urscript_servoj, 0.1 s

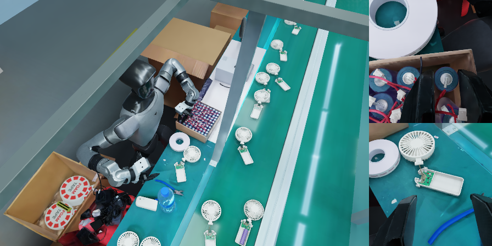R joints 39 -48 -46 -39 42 29 66, 148 -191 186, 47 70 -54, 82 -58 -4, 42. L joints 26 78 -2 -28 -10 -7 -63, 92 154 67, -16 -57 -80, -97 25 2, 18. Camera 433 -469 1128, -25 49 -84, 89 45 0
servoj([0.6728, -0.8392, -0.8069, -0.6874, 0.7257, 0.5091, 1.1535]) # right
rq_move(123) # right
servoj([0.4457, 1.3535, -0.0412, -0.4821, -0.1771, -0.1296, -1.0935]) # left
rq_move(199) # left

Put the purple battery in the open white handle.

servoj([0.6386, -0.8666, -0.7527, -0.7230, 0.7263, 0.5239, 1.1243]) # right
rq_move(125) # right
servoj([0.5038, 1.3557, 0.0606, -0.4180, -0.2928, -0.2458, -1.1534]) # left
rq_move(255) # left
